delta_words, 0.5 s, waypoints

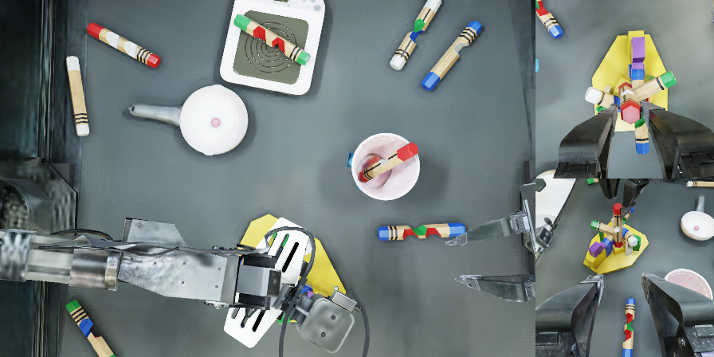R 191 603 -54, -84 53 -14, -17 -1 98, 35. L -10 700 -92, 31 94 -16, -46 0 -89, 19. Camera 863, -5 100 7, 100 6 0

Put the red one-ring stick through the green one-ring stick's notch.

R open 1 L down 12 tipaway 0 close 19
